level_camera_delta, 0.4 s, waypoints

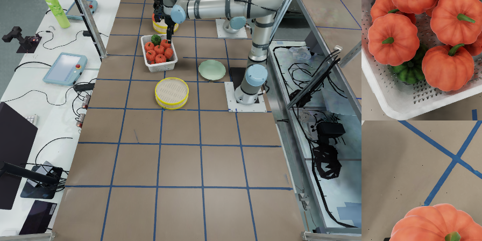R -161 867 1388, -44 90 -6, -55 -21 81, 72. L -42 797 1054, -1 100 -2, 14 2 99, 89. Camera 1017, 3 87 49, 100 -3 0

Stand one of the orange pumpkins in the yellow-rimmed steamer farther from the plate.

R500511598483499534473 L497519529500500500500
